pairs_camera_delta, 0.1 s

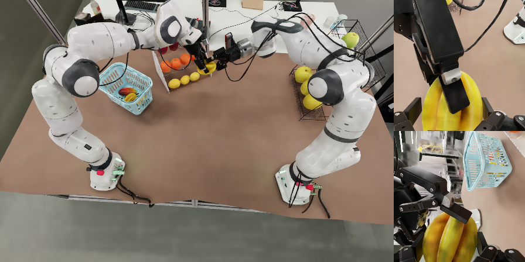R 62 -345 1006, -91 42 6, 19 28 94, 73. L 58 -338 1011, 56 53 64, -7 79 -60, 87. Camera 1112, 1 -44 -90

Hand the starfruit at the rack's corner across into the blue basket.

R: position x=+0 y=+1 z=-3 rotation rx=+0.3 ry=+0.1 rz=+0.0 grip=-40 | L: position x=-4 y=+4 z=+2 rotation rx=+0.7 ry=-0.8 rz=+0.5 grip=-1
